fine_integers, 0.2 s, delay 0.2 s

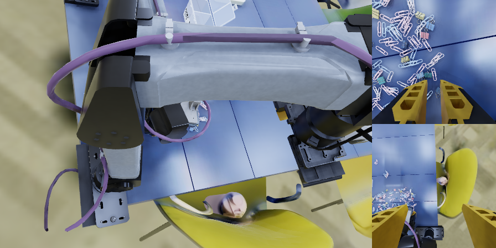R 276 -353 304, 46 1 -89, 0 -100 -2, 93. L 143 -189 28, 34 -2 -94, -15 -99 -4, 18. Camera -91 -434 626, 43 34 -84, 90 -22 38
27649,-35291,30413,-30382,128,-7353,9300,14252,-18944,2757,-30738,2398,-5426,1842

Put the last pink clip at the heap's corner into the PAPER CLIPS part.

27638,-35282,30416,-30378,126,-7352,9300,13926,-19312,1532,-31002,2521,-4796,1840
